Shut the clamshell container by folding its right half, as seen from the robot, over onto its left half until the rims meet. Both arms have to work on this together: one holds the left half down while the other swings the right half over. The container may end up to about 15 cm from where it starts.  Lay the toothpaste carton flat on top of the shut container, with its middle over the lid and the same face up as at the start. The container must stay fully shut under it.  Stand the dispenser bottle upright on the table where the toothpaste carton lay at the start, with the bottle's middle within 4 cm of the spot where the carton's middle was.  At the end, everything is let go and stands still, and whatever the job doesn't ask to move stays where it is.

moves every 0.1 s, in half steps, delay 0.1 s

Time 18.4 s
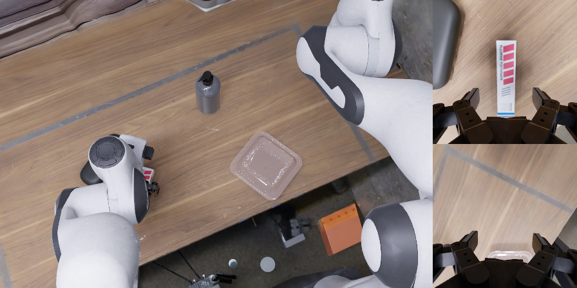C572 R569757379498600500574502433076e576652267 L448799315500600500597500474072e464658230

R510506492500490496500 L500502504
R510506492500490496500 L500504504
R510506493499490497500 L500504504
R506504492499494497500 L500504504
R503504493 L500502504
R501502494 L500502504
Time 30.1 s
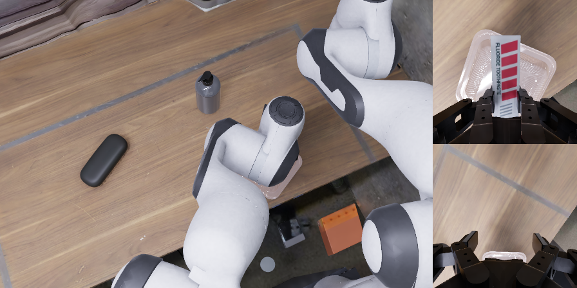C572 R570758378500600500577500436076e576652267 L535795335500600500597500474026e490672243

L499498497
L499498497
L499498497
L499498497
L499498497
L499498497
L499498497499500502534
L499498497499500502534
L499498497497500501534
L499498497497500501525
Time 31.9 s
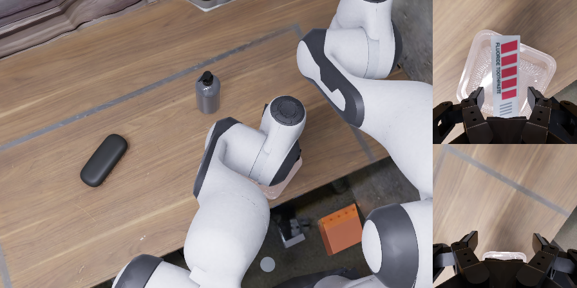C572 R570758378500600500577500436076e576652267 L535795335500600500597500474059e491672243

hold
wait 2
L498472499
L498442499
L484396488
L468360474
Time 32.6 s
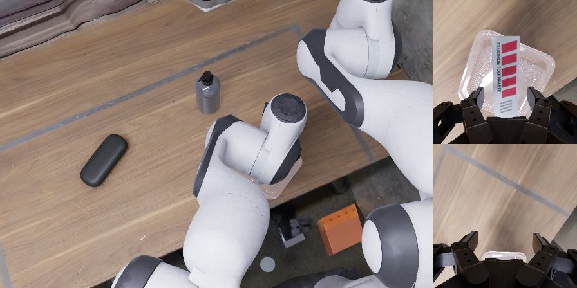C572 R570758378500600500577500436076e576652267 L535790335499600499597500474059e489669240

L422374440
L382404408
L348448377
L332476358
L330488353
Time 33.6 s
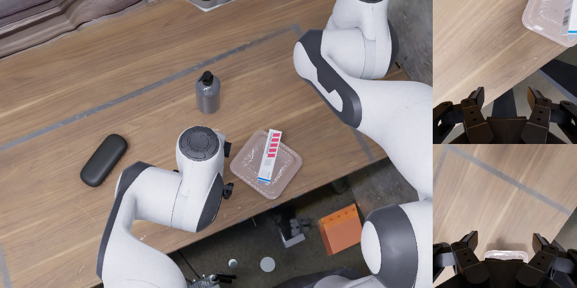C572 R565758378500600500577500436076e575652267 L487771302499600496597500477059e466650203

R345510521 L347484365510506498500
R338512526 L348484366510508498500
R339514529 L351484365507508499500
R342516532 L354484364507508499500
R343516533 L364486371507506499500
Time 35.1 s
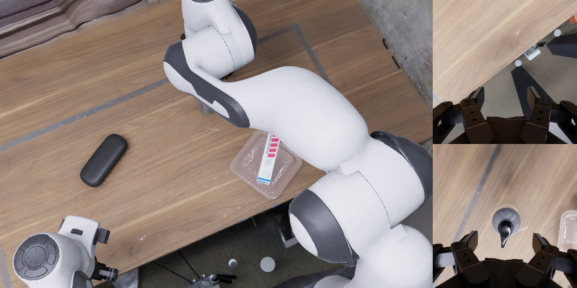C572 R496762385501600504578502437076e553663283 L434764262501600499597499477059e460658154

R494500499491502500500 L500508491501506503500
R495502497491500500500 L500508491502506501500
R495502497491500500500 L500508491502506501500
R495502497491500500500 L500508491502506501500
R495502497491500500500 L500508491502506501500
R495504497491500500500 L500508491502506501500
R495504497491500500500 L500508491
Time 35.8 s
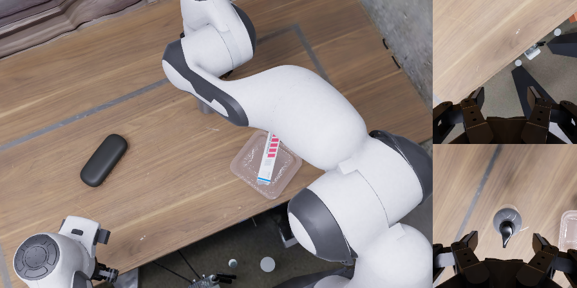C572 R496762385501600503578502437076e553664284 L434765262501600499597499475059e460658154

R495504497493500501500 L501506494
R495504497493500501500
R495504497493500501500
R495504497493500501500
R495504497493500501500
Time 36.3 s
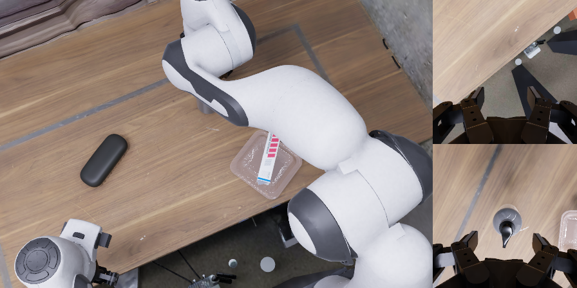C572 R496762385501600503578501437076e552664284 L435765261501600499597499474059e460659153

R494502499493500501500
R493502501493500501500
R497500503
hold
hold
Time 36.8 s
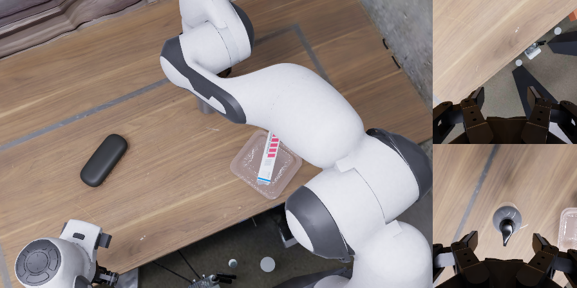C572 R495762385501600501577500436076e552664285 L435765261501600500597499474059e460659152

hold
hold
hold
hold
hold
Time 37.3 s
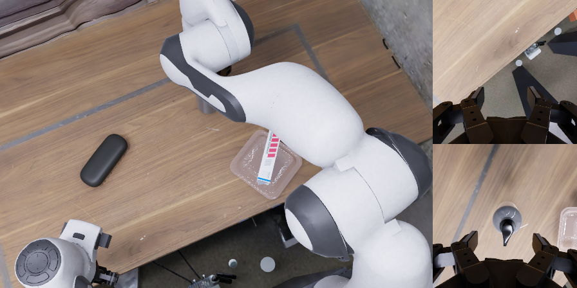C572 R495762385500600500577499436076e552665285 L434765261501600500597499474059e460659152

hold
hold
hold
R500524496
R502546492
R502546492
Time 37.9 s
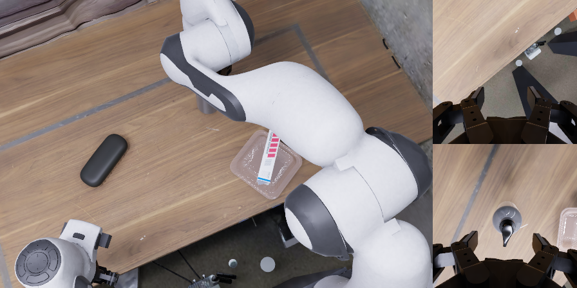C572 R495763385501600499577499437076e551665286 L434765261501600500597499474059e460659152

R503554495
R501552498
R500548500507500503500
R500536500507500503500
R500530500507500503500
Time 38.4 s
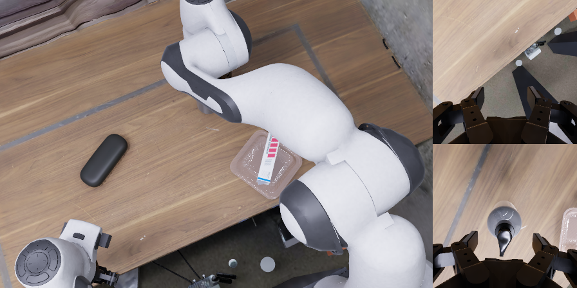C572 R495772384502600497577497437076e550667288 L434765261501600500597499474059e460659152

R500526500505500503500
R499524502505500503500
R499524502505500504500
R499526502506500505500
R499526502507500503500
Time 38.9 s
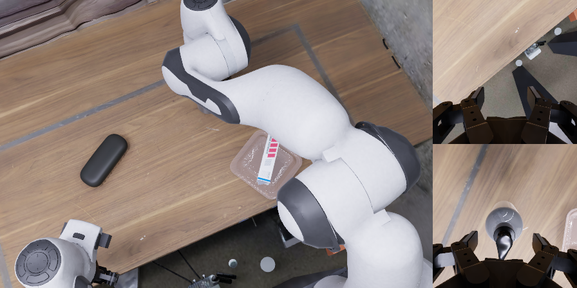C572 R495776384502600497578497437076e549668289 L434765261501600500597499474059e460659152

R501524503505500503500
R500518500505500503500
R499512502505500503500
R499506502507500503460
R499504502507500503460
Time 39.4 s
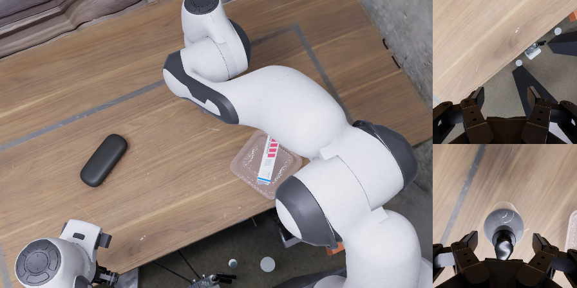C572 R495779384502600497578497437073e549669290 L434765261501600500597499474059e460659153

R499504502507500503460
R500504500505500503460
R500504500505500503460
R500504500505500503460
R500504500505500503465
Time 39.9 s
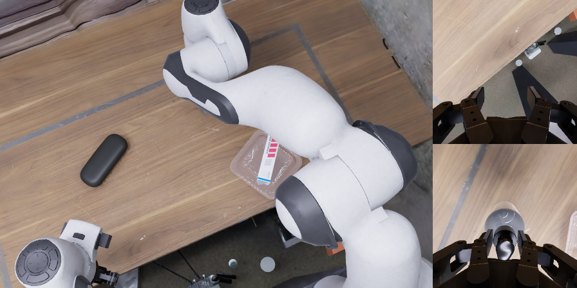C572 R495779384501600497578497437029e549669290 L434765261501600500597499474059e460659153

R502504501505500503472
R503504499505500503472
R503504497504500502472
R503504497
R504504495
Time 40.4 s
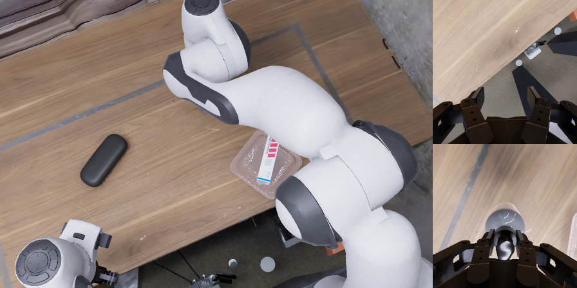C572 R495779384501600498578498437029e549669289 L434765261501600500597499474059e460659153

R504504495
R504504495
R504504495
R504504495
R504504495
R504504495
R503504497
R503504497
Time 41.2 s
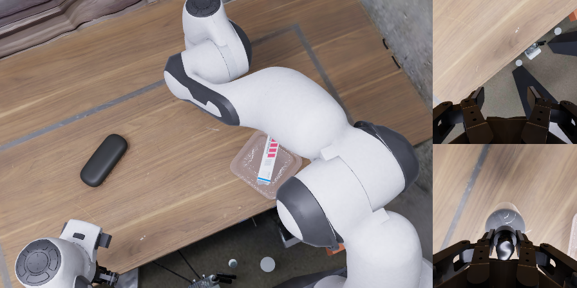C572 R495779384500600499578499437029e549668289 L434765261501600500597499474059e460659153

R502504496
R502504496
R495478487
R488454474
R472444452
R461438431
R455438415
R468452426500504496490
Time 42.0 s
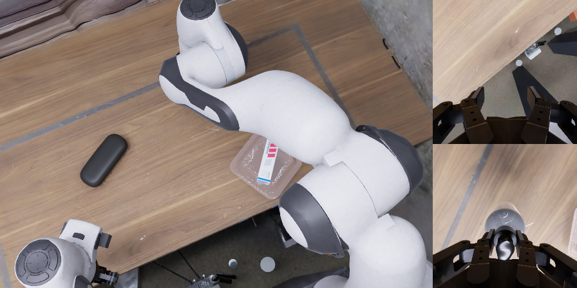C572 R489773379498600500579502438029e550666285 L434765261501600500597499474059e460659153

R472464423498504495490
R473474421499506493490
R469480415499506493490
R476482429499504493490
R472482427501504494490
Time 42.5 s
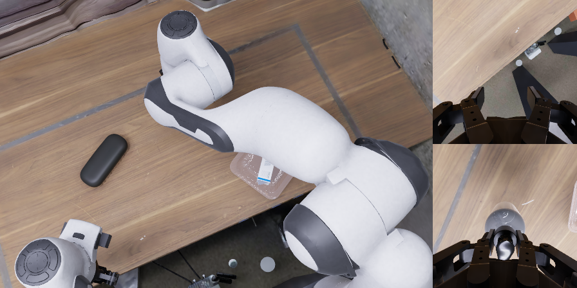C572 R480771365497600499578501438029e550662279 L434765261501600500597499474059e460659153

R470480427503504495490
R465480422503504495490
R474480437504504495490
R470480436504504495490
R469480435504504495490
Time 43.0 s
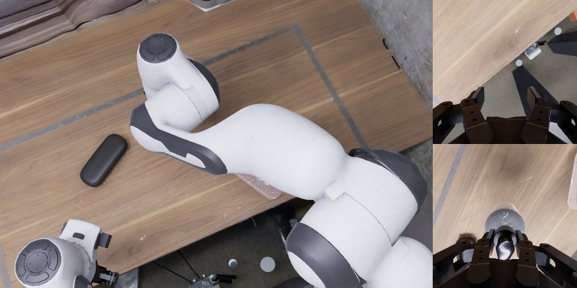C572 R472770352498600497579500438029e549660275 L434765261501600500597499474059e460659153

R463482428504504495490
R470482442506504496490
R467482438506504496490
R466482436506506496490
R459482431506506496490
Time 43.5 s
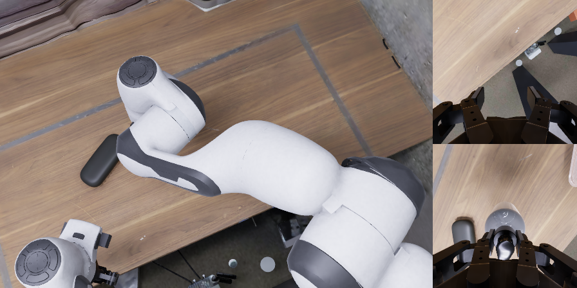C572 R463770339498600497579499438029e548659271 L434765261501600500597499474059e460659153

R469482444506504496490
R466482440506504496490
R464484439506504496490
R460484433506504496490
R468484445506504496490
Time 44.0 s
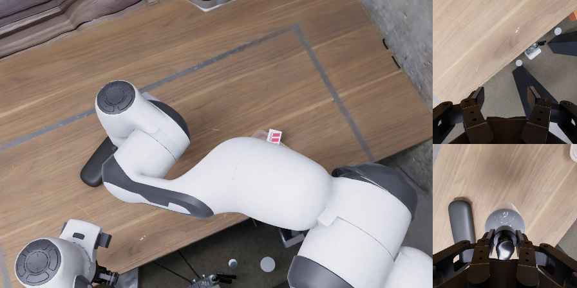C572 R455770326499600497579499438029e547659268 L434765261501600500597499474059e460659153

R470494446506504496490
R473504454506504496490
R475510460508506497490
R479510468508504497490
R484518482505504498490
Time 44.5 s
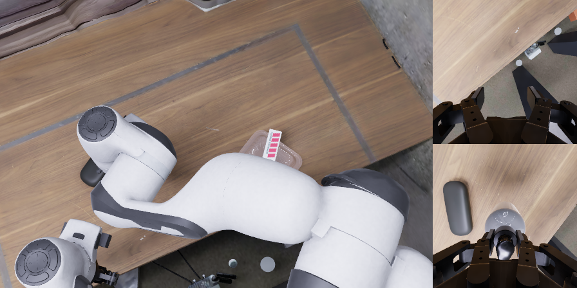C572 R449771316499600498579499438029e545659266 L434765261501600500597499474059e460659153

R491524496505504498490
R495526506505504498490
R496526509505504498490
R496520509505504498490
R496518509506504496490
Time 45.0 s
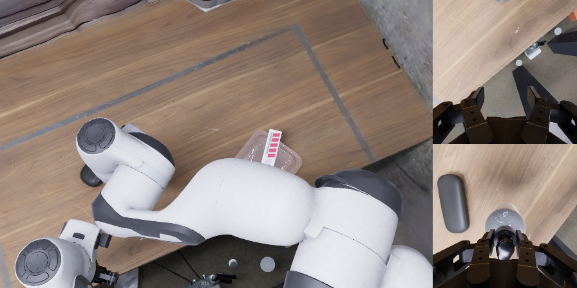C572 R448776314499600497579499438029e544660266 L434765261501600500597499474059e460659153

R496516509506504496490
R496516509505504498490
R494512508505504498490
R496508509505504498490
R496502509505504498490
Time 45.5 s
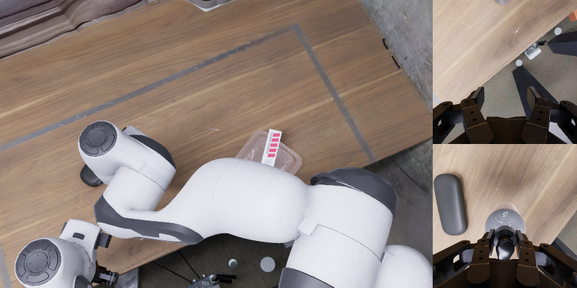C572 R448779314499600498579499438029e542660267 L434765261501600500597499474059e460659153

R496498509505504498490
R496500509505504498490
R496500509505504498490
R497500507503504497490
R497500507
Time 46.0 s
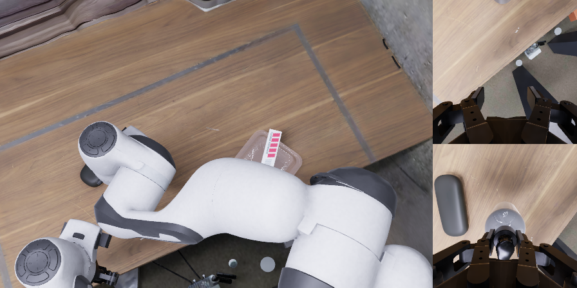C572 R448779314499600498578500438029e542660267 L434765261501600500597499474059e460659153

R497500507
R497500507
R497500507
R497500507
R496500505
R496500505
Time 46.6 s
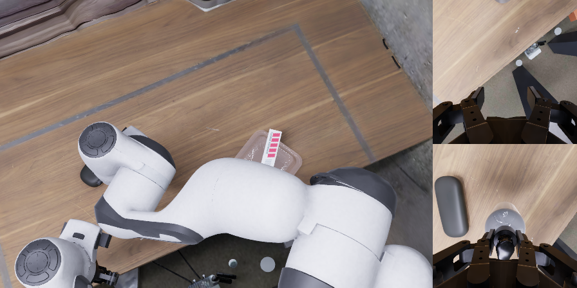C572 R448779315499600499577500437029e542660267 L434765261501600500597499474059e460659153

R497500503
R497500503
R498500504
R498500504
R498500504
R498500504
R498500504
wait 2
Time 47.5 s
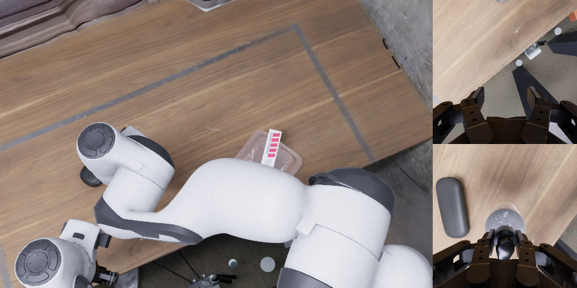C572 R448779315499600500577500436029e542661267 L434765261501600500597499474059e460659153

hold
hold
hold
hold
R503500499501500498540
R503500499501500498540
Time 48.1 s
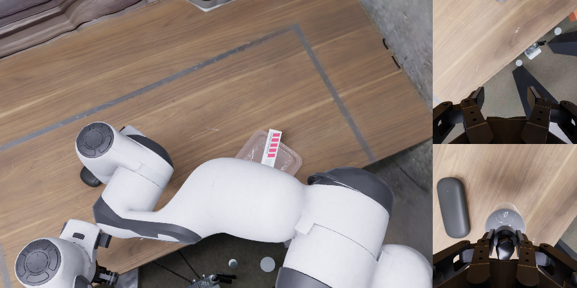C572 R447779315500600500577500436029e541661267 L434765261501600500597499474059e460659153

R501500498500500500540
R501498498500500500540
R501496498500500500531
R501494498500500500522
R501494498500500500514
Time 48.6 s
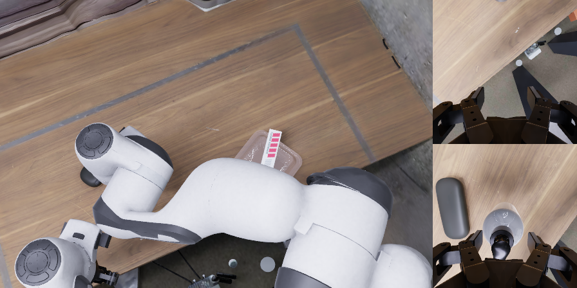C572 R447779315500600500577500437072e541661267 L434765261501600500597499474059e460659153

R501494498500500500505
R501496498
R501496498
R501496498
R502496501
R502496501
R502496501
R503496499
R501470498
R501444498
R503400497
